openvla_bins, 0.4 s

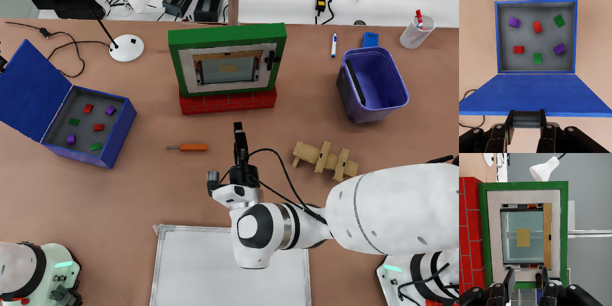R 23 -64 777, -10 -92 38, 0 -38 -93, 38. L -599 -227 736, 4 34 94, -25 91 -32, 33. Camera 927, 1 -38 -93

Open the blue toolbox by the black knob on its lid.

128 128 128 128 128 128 110 128 128 128 129 128 129 0
